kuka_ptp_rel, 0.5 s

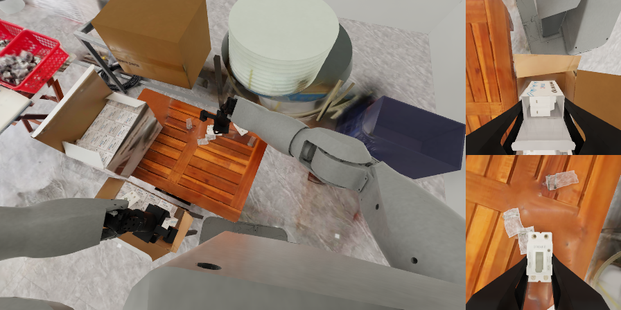R joints -53 1 90 42 -19 -23 44, 574 222 62, -5 42 -91, 100 7 -2, 31. L joints 26 92 -96 -132 -9 22 25, 117 315 159, -4 -23 -97, -97 24 -2, 57. Torso joints -337. Base. Head 9 69. Camera 150 70 873, 35 6 -93, 16 -99 0

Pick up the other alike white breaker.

R: PTP_REL {A1 0.21, A2 -9.79, A3 -2.53, A4 19.63, A5 -1.71, A6 -4.22, A7 -2.48}
R: GRIP(25.9)
L: PTP_REL {A1 -0.91, A2 -5.48, A3 -0.93, A4 5.91, A5 -0.02, A6 0.44, A7 -1.80}
L: GRIP(51.0)
